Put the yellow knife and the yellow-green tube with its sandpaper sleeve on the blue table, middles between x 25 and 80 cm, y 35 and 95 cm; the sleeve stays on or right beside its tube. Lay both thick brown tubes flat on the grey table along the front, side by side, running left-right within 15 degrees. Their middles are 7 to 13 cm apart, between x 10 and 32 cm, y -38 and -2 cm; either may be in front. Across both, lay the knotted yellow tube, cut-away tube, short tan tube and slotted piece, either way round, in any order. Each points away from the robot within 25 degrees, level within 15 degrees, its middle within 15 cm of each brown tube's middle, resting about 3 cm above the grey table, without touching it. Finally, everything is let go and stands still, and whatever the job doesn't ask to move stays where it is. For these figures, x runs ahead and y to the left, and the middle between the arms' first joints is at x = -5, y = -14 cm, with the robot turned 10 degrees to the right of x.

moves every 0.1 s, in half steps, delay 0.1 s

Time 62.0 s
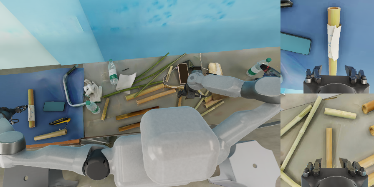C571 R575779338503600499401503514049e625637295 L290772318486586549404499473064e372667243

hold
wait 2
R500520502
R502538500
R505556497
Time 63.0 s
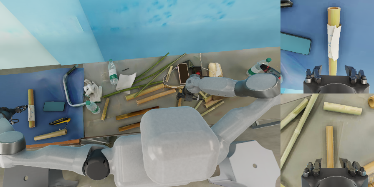C571 R575793338502600500401502516049e623644301 L290772318486586549404499473064e372667243

R503528496
R500522500
R500522500
R500518502
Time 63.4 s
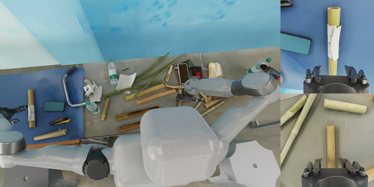C571 R575799337502600500401502516049e622648305 L290772318486586549404499473064e372667243

R500514502
R500508502500500500460
R500504502500500500460
R500502502500500500463
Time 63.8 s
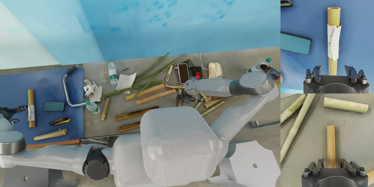C571 R575800338502600500401503516021e621649306 L290772318486586549404499473064e372667243

R500500500500500500480
R500500500500500500480
R500500500500500500480
R500486500
R500470500
